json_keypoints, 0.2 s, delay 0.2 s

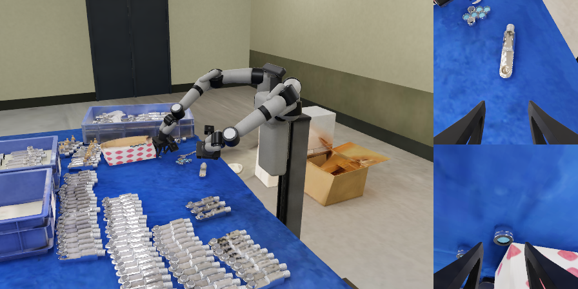R 531 -209 40, 11 -28 -95, 92 38 0, 42. L 410 181 146, -13 -72 -68, -96 27 -11, 44. Camera 908 1703 787, -32 -88 -34, -94 34 0
{"right": {"points": [517.2, -175.0, 153.9, 502.2, -220.4, 39.6, 559.4, -196.7, 39.5]}, "left": {"points": [424.9, 268.0, 227.4, 378.8, 189.7, 142.7, 440.4, 172.4, 149.6]}}

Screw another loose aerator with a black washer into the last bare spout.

{"right": {"points": [517.8, -175.5, 155.7, 503.8, -221.6, 41.5, 560.9, -197.5, 41.6]}, "left": {"points": [414.6, 260.6, 179.1, 370.1, 149.5, 145.8, 434.3, 141.8, 148.5]}}
